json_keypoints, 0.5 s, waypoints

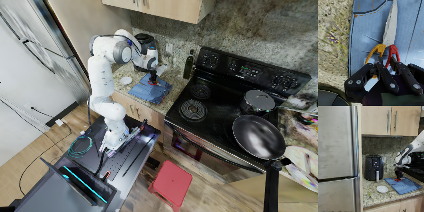R 561 -20 44, 1 0 -100, -100 5 -1, 26. Camera -260 -488 881, 54 27 -80, 44 -90 -1
{"arm": {"points": [559.7, -20.1, 163.7, 583.9, -21.3, 44.0, 538.3, -19.2, 43.5]}}

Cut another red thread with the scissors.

{"arm": {"points": [578.3, -17.0, 150.2, 608.4, -17.7, 30.1, 547.8, -15.6, 30.2]}}
